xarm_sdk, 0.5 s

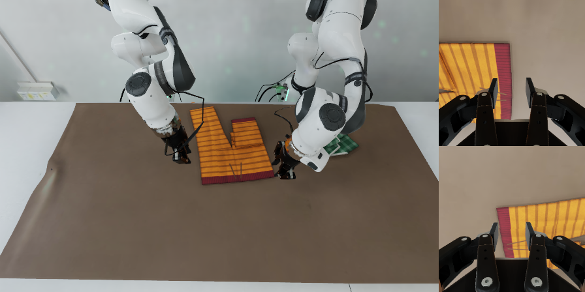R 568 -151 145, -1 25 -97, -100 -2 0, 40. L 596 166 109, -14 -19 -97, 98 12 -17, 41. Camera 1052 -40 879, -59 0 -81, -1 100 1
right.set_servo_cartesian([568.4, -151.2, 144.8, 179.8, 14.7, -88.8])
right.set_gripper_position(392)
left.set_servo_cartesian([595.7, 165.6, 108.7, -170.2, 9.9, 98.9])
left.set_gripper_position(396)

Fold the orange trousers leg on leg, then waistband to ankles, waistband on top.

right.set_servo_cartesian([594.8, -133.4, 133.1, 179.1, 13.9, -87.8])
left.set_servo_cartesian([596.1, 169.4, 112.9, -171.6, 11.0, 98.1])
left.set_gripper_position(393)
